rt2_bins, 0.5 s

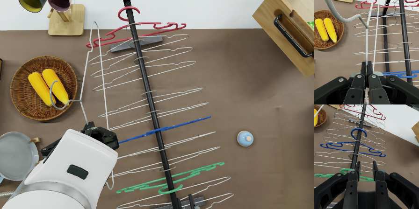R 321 -57 397, 77 7 -64, 30 -92 26, 28. L 486 140 463, 49 10 -87, 19 -98 -1, 3. Camera 467 2 874, 16 0 -99, -2 -100 0

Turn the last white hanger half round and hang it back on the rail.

0 150 80 135 135 134 168 172 131 190 115 150 134 41 255
